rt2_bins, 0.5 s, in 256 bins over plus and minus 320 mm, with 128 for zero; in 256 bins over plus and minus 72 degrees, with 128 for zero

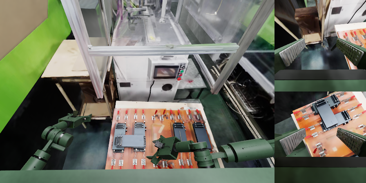R 360 -79 185, 23 45 -87, 90 -44 0, 84. L 604 368 182, 71 -9 -70, -14 -99 -2, 85. Base. Camera 113 4 984, 66 -1 -75, -1 -100 0

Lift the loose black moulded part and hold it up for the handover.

0 128 128 128 128 128 128 1 119 72 108 131 141 81 0 128 128 128
